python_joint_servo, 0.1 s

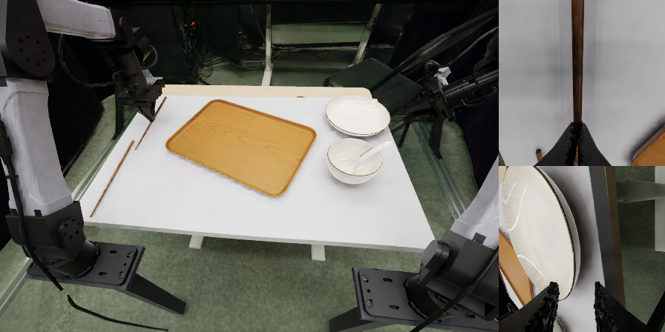R joints -26 140 115 -76 -44 -16, 439 -394 54, 18 69 -71, -19 -68 -71, 29. L joints 2 126 99 -65 0 1, 411 325 40, -4 0 -100, 1 -100 0, 4. Camera -98 -54 465, 62 11 -78, 11 -99 -6
right.servo_j([-0.458, 2.448, 2.005, -1.334, -0.765, -0.286])
right.gripper.move(0.029)
left.servo_j([0.034, 2.197, 1.729, -1.134, -0.004, 0.013])
left.gripper.move(0.004)

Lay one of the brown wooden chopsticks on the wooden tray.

left.servo_j([0.032, 2.164, 1.729, -1.137, -0.001, 0.005])
left.gripper.move(0.000)
